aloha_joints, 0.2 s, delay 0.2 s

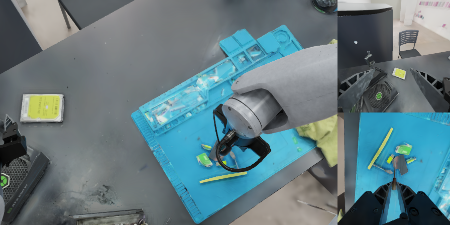R joints 26 -37 -66 -122 29 32 32, 267 -230 35, 0 0 -100, 97 26 0, 9. L joints 75 -35 -77 -134 -103 49 61, 458 193 274, 80 -13 -58, -15 -99 2, 83. Camera 137 16 958, 27 -15 -95, -49 -87 0
[1.312, -0.603, -1.344, -2.347, -1.793, 0.848, 1.063, 1.00, 0.451, -0.652, -1.159, -2.133, 0.515, 0.556, 0.551, 0.11]

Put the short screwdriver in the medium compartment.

[1.312, -0.603, -1.344, -2.347, -1.793, 0.848, 1.063, 0.99, 0.340, -0.683, -1.009, -1.866, 0.500, 0.469, 0.687, 0.00]
